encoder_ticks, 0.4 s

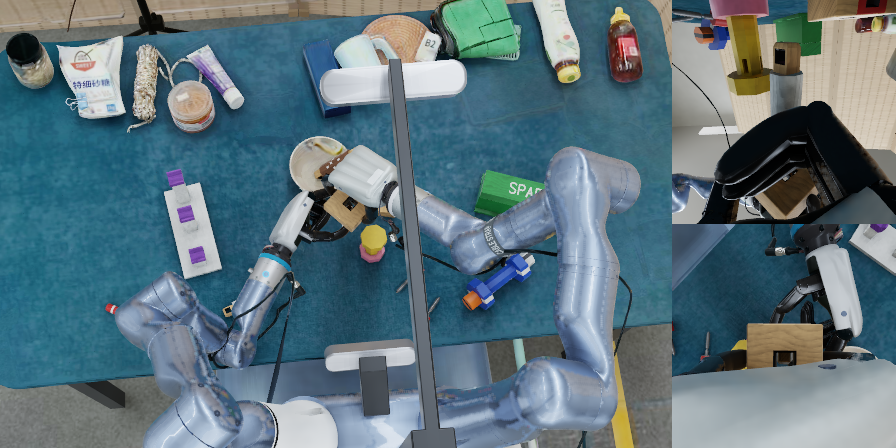R joints 87 -67 2 -115 -25 49 -38, 383 3 170, -16 25 -96, 72 69 6, 63, tips -9 85 128, -23 135 146, -25 79 89, -39 79 74, -58 82 68. L joints -56 -112 12 -70 55 83 -47, 387 1 108, -2 -100 5, 100 -2 7, 23, tips 3 97 119, 24 117 143, 24 77 86, 39 75 74, 56 75 66. Camera -133 70 1474, 35 -3 -94, -8 -100 0
3035,1282,2073,745,1760,2607,1611,63,-9,85,128,-23,135,146,-25,79,89,-39,79,74,-58,82,68,1405,776,2184,1257,2670,2998,1514,23,3,97,119,24,117,143,24,77,86,39,75,74,56,75,66

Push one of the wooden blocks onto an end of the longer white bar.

3013,1241,2070,773,1736,2618,1612,17,-9,84,129,-23,135,146,-25,79,89,-39,79,74,-58,82,68,1405,776,2184,1257,2670,2998,1514,0,3,97,119,24,116,143,24,77,86,39,75,74,56,75,66
